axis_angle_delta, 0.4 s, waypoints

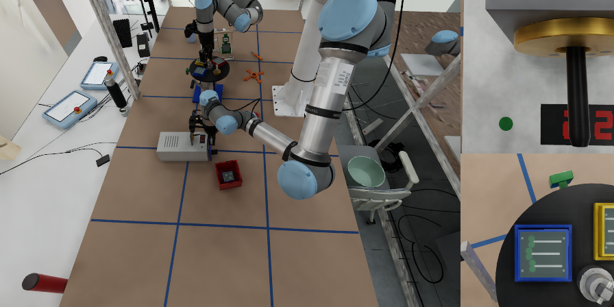R 517 21 282, 0 0 -100, -30 -96 0, 67. L 475 407 80, 0 0 -100, 4 -100 0, 0. Camera 377 1107 1048, 1 -55 -83, -100 -3 1

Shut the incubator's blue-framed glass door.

right position: 0.0 0.0 0.0; gripper: 6.7
left position: 1.0 0.3 0.1; rotation: -0.91 0.40 -0.12 0.1
